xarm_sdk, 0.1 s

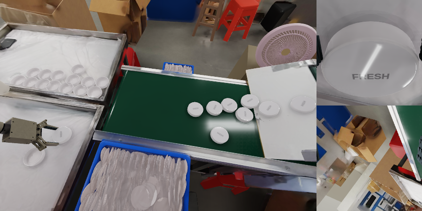R 571 -569 262, 79 32 -53, -61 54 -58, 75. L 497 482 -2, 14 -34 -93, 93 36 0, 73. Base. Head 0 60. Camera 302 -1 637, 50 0 -87, 0 -100 0
right.set_servo_cartesian([571.4, -568.8, 262.2, -132.4, 38.1, -97.4])
right.set_gripper_position(849)
left.set_servo_cartesian([496.6, 481.9, -1.9, 179.8, 21.5, 111.2])
left.set_gripper_position(820)
base.move(0.0, 0.0, 0.0)
head.move(0.0, 60.3)

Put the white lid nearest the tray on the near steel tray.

right.set_servo_cartesian([571.3, -568.7, 262.4, -132.3, 38.1, -97.3])
left.set_servo_cartesian([496.9, 481.9, -4.2, 179.8, 21.5, 111.2])
left.set_gripper_position(634)
head.move(0.0, 60.2)
